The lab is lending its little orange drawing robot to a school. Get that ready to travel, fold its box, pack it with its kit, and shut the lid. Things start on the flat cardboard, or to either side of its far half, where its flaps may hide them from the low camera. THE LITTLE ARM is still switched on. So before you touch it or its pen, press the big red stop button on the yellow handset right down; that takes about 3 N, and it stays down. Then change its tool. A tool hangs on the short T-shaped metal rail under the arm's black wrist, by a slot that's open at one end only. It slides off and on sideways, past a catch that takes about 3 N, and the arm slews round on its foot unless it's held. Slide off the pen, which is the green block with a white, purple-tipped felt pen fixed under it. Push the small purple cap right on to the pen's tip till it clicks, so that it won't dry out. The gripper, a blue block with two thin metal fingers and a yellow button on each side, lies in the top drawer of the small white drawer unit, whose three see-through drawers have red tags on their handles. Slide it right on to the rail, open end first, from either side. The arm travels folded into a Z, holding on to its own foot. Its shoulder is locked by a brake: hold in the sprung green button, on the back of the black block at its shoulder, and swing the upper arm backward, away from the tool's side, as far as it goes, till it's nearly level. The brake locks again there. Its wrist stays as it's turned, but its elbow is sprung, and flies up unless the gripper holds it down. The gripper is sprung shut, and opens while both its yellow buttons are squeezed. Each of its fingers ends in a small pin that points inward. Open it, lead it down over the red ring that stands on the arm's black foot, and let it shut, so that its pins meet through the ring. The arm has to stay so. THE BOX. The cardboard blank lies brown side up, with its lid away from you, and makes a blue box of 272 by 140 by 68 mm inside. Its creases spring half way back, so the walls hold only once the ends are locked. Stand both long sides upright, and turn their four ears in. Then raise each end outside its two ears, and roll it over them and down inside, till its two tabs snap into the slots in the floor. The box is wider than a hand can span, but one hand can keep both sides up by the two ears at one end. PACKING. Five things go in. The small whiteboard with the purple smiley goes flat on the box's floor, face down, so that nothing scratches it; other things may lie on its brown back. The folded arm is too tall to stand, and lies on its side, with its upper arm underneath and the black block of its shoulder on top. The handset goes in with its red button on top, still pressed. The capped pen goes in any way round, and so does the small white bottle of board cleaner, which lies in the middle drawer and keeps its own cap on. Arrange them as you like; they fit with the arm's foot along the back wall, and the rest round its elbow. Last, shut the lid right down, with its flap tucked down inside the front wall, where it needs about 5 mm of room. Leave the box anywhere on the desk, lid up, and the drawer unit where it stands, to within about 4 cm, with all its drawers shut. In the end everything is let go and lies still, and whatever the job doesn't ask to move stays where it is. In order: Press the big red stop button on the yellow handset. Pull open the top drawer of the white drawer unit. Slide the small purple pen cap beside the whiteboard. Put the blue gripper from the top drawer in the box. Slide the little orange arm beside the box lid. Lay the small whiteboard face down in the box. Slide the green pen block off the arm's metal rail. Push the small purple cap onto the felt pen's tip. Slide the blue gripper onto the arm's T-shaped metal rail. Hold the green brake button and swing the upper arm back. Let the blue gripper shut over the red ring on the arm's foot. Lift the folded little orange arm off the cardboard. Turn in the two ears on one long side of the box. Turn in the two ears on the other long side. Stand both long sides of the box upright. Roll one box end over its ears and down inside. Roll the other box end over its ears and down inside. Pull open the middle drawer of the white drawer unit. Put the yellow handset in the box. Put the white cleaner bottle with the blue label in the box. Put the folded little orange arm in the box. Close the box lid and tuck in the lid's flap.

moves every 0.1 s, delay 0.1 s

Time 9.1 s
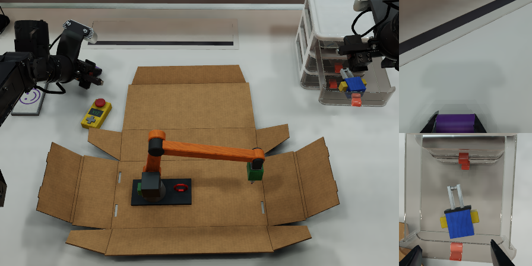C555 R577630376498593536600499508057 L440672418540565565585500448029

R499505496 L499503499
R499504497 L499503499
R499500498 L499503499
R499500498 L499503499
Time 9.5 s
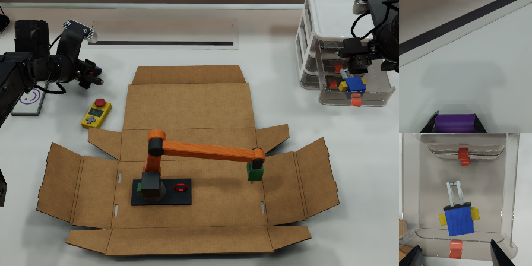C555 R577631376498594534600499508057 L440672418539565565585500448029

R499501498 L499503499
R500502498 L500503499
L499503499
L499502499
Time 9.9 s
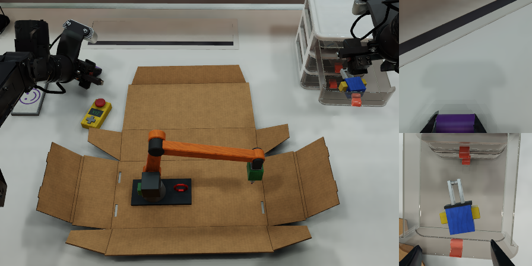C555 R576631375498594534600499509057 L440672418539565565585500448029

L499502499
L500502499
L500502499
L500502499
L499502499
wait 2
R499516505 L497488494
R499532510 L494474488
R499534514 L485476467500509499490
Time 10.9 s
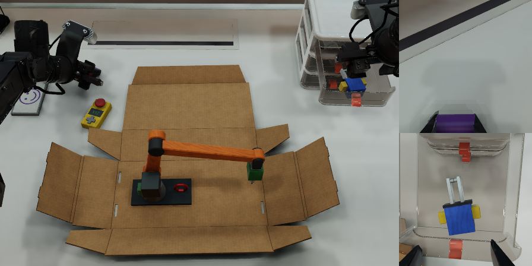C555 R576635375497595532600500509057 L440672416538567563586500449029

R499527514 L479478451504518498490
R499518512 L475478446507523497490
R499515509 L477479446509525498490
R499510506 L483481445509526498490
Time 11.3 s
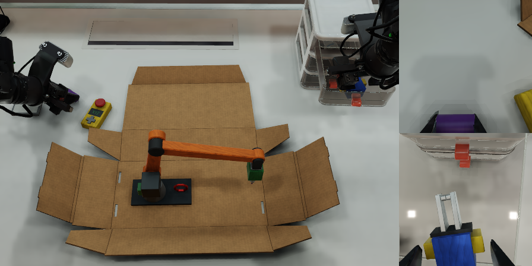C555 R576644379497594534600500509057 L430671394547571552576496436029

R499507503 L484483443508526497490
R499504501499500500461 L487492455507521497490
R499504501499500500461 L491500468507517497490
R499504501499500500475 L499503487507511497490
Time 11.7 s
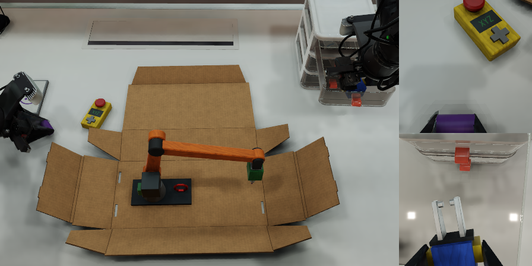C555 R576645380497594534600500510037 L422671373560570540558497418029

R499504501499500500488 L503504497506506497490
R499504500499500500488 L503503501503502498519
R499504499499500500488 L502502502502501499519
R499503499 L502500502502501499513
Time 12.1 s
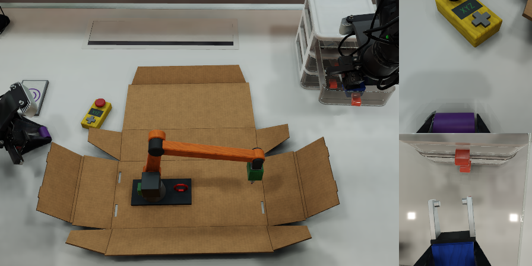C555 R576646380497594535600500510030 L421673370564567538552499415039

R499503499 L501499503
R499503499 L501499503
R499503499 L500499503
L500498503
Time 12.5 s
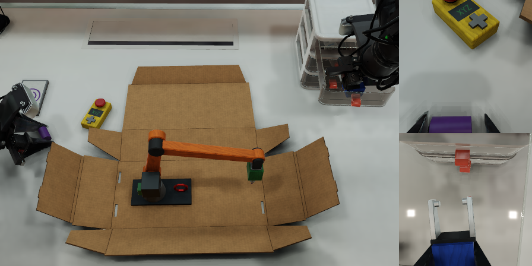C555 R576646380497594534600499510030 L422673370564566538552499414047

L500498503
L500499502
L500499501
L501499501
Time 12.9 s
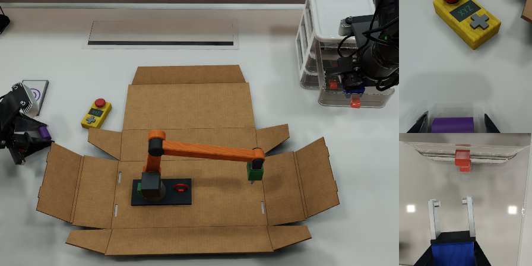C555 R576646380497594534600499510030 L422673371564566539552500414047

hold
hold
hold
hold
R500489500 L494482496
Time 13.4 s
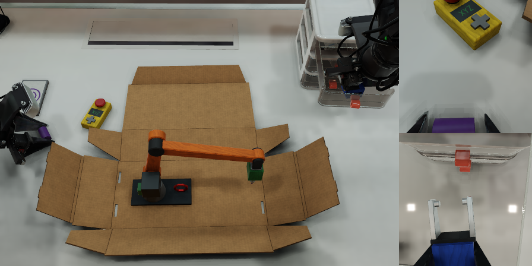C555 R576646380497594534600499510030 L422673371564566539552500414047

R500479500502500500490 L489465492
R500472499 L497449486502496499515
R502467500504500500490 L509441484504492498515
R503465500504501500490 L524444480505487497508
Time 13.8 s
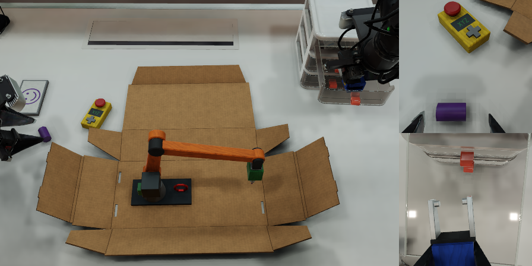C555 R575641380497594534599500510030 L420662366563566541555500416057

R504467499504501500490 L532449479505484497500
R504475497511502499490 L537455477506480496500
R503490486516503499490 L523472489505486497500
R502485485533505499490 L523475488505485497500
